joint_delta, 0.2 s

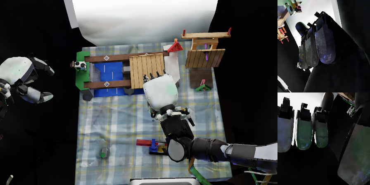R joints -34 -82 59 -133 -62 61, 486 16 87, 29 68 -68, -86 -12 -49, 41, tips 50 110 68, 58 46 74, 29 84 -6, 46 77 -14, 60 74 -27. L joints 34 -38 76 30 -22 -5, 488 322 167, 6 -75 -66, 100 1 8, 55, tips 22 -111 81, 27 -34 87, 19 -76 9, 36 -75 -1, 51 -74 -12. Camera 165 -7 924, 36 6 -93, 1 -100 -6

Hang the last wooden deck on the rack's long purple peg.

R497501501497500502505t500499500i500501500 L500500500500500500505t500501500i500499500
